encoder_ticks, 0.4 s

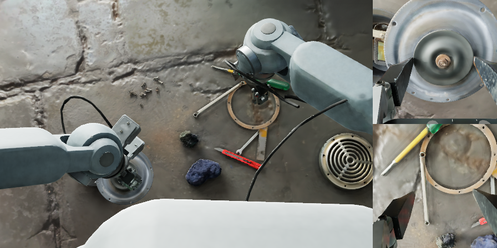R joints -17 64 -47 73 147 10 67, 454 -102 102, 3 3 -100, -79 -61 -4, 69. L joints 13 -38 78 -107 -98 39 -40, 236 183 99, -1 -4 -100, -58 -81 4, 69. Camera 97 30 1192, 24 1 -97, 4 -100 0
1851,2776,1509,2875,3721,2163,2807,69,2193,1614,2932,832,936,2489,1594,69

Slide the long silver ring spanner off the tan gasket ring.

1856,2801,1518,2830,3721,2159,2832,69,2158,1592,2985,836,904,2465,1556,28
